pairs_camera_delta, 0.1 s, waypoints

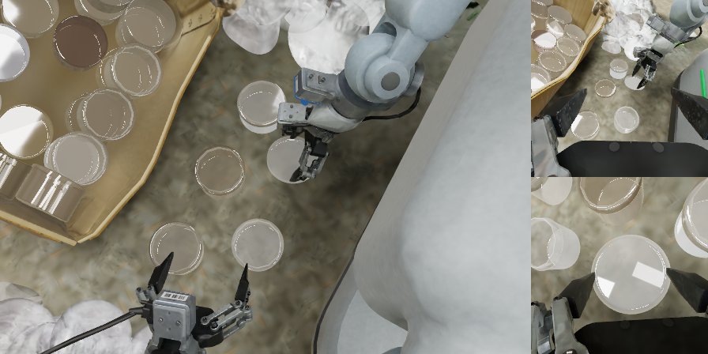R 49 -33 1040, -37 41 83, 3 -89 45, 90. L -73 107 739, 21 -70 68, 98 11 -19, 101. Camera 1067, 0 -23 -97

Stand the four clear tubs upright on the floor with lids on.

R: position x=-21 y=+5 z=-64 rotation rx=-20.9 ry=-2.6 rz=+6.2 grip=-19 | L: position x=+3 y=-18 z=+2 rotation rx=+7.4 ry=+2.8 rz=+2.4 grip=+1
